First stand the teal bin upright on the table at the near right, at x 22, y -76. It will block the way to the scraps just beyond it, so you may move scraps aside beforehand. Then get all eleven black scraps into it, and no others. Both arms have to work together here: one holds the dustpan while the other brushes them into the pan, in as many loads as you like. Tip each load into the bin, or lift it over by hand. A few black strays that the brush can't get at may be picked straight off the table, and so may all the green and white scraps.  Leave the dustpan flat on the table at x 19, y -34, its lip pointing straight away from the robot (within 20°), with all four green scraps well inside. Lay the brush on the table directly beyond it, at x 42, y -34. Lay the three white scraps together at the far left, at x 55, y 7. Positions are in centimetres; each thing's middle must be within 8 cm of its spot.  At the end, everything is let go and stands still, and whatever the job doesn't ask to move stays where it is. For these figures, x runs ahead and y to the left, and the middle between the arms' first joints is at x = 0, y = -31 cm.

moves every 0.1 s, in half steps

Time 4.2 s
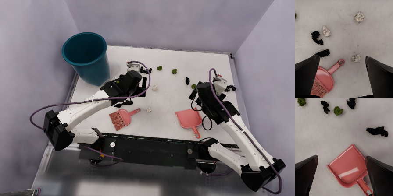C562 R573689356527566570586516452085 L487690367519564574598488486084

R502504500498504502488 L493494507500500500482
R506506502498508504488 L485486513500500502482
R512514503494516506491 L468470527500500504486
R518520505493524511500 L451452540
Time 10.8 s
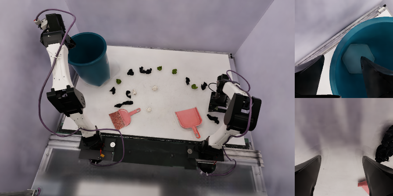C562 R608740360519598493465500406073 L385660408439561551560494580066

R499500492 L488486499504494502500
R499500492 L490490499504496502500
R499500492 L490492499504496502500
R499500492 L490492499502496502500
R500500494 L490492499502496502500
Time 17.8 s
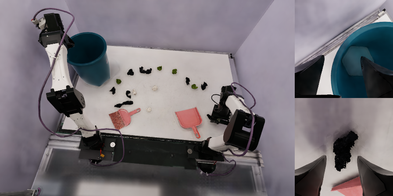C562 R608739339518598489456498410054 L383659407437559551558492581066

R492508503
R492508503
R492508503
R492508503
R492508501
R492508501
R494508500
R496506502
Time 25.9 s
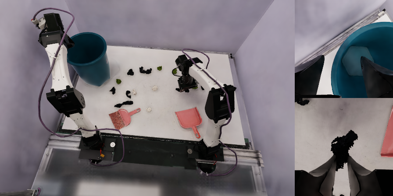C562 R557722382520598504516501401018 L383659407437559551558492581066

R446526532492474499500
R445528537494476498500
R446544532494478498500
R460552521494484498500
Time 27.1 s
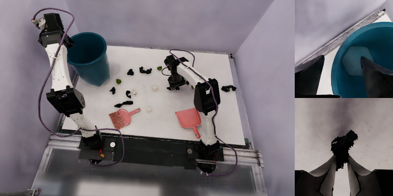C562 R545733391520598506527500404018 L383659407437559551558492581066

R498544494496494498500
R497544492496494498500
R499542490494494498500
R499536492494494498500
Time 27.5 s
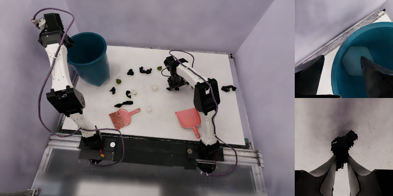C562 R544735391519598506527501404018 L383659407437559551558492581066

R499532492494494498500
R501530492494494498500
R501530492494494498500
R501528490494494498500
R501528490494494498500
R501528490494494498500
R501528490494494498500
R501528490494494498500
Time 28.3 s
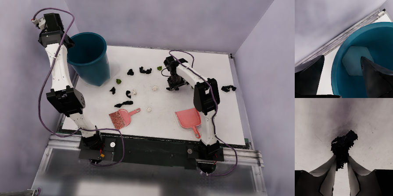C562 R544736392519598506527501404018 L383659407437559551558492581066

R501528488494494498500
R501526490494496498500
R500518494
R498510498
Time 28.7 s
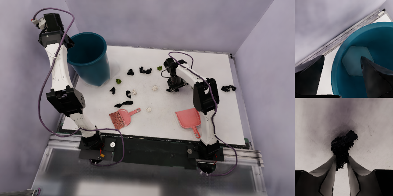C562 R545738390520598504528499404018 L383659407437559551558492581066

R498506498
R498506498
R498506498
R498506496
R498506496
R498506496
R498506496
R498506496
R500506496
R500506496
R500504496
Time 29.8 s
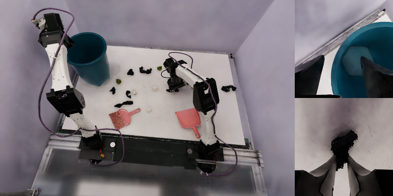C562 R545739390520598504529498404018 L383659407438559551558492581066

hold
hold
R500500498500500500521
R498498500500500500521
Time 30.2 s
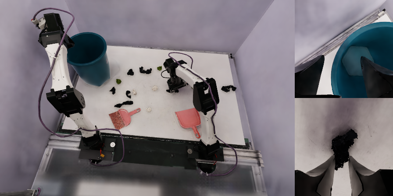C562 R545739390520598504529498404022 L383659407438559551558492581066

R498496500500500500516
R498494500
R500486500
R500478500
R504454502
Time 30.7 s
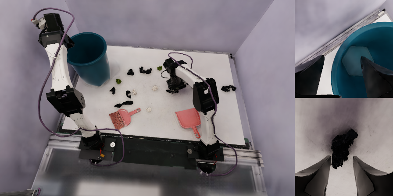C562 R545739390520598504529497404038 L383659407438559551558492581066

R508430501
R531408508504500498532
R555396510506502496532
R583410505507502491523
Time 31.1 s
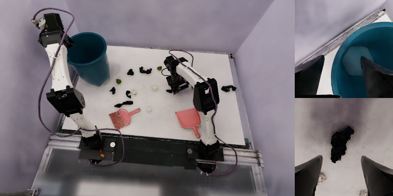C562 R546734389521598501530495405069 L383659407438559551558492581066

R605414510509504487500
R613420513515502485500
R617438509513500483500
R615456503511500481500
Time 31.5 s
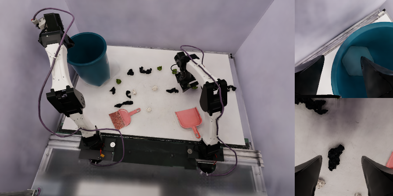C562 R561727390526597502528495404070 L383659407438559551558492581066

R613464509513500481500
R589466515513500485500
R590464517515498485500
R592460521517498485500
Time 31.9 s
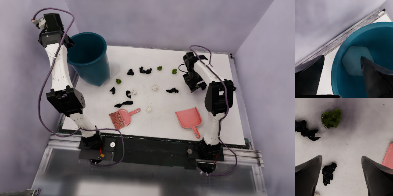C562 R574728390531595502528493404070 L383659407438559551558492581066

R604460518519500482500
R592458519517502485500
R594458519519500482500
R594460521519500482500
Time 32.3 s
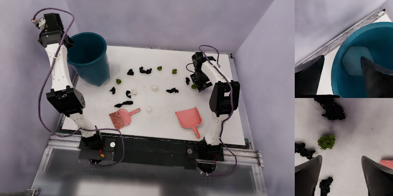C562 R587728390535593503527493404070 L383659407438559551558492581066

R606462518517500481500
R590458519517500483500
R596458520517500483500
R596458518517500481500
